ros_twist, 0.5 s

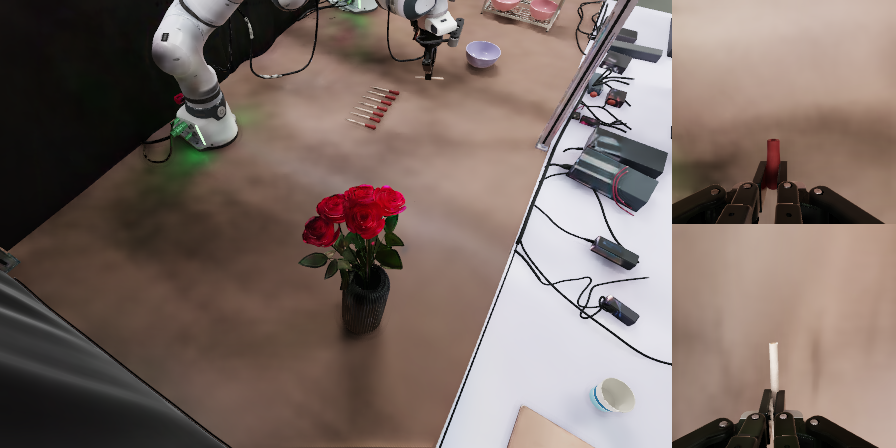R 529 22 100, 16 2 -99, 19 -98 1, 5. L 394 227 102, -17 -4 -98, 98 -8 -17, 12. Camera 847 -1140 869, -29 48 -83, 86 51 0

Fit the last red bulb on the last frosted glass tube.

right_twist: {linear: {x: -0.070, y: 0.000, z: 0.007}, angular: {x: -0.29, y: -0.59, z: 0.72}}
right_gripper: {position: 0.000}
left_twist: {linear: {x: 0.002, y: -0.028, z: 0.009}, angular: {x: -0.73, y: 0.40, z: -1.50}}
left_gripper: {position: 0.000}
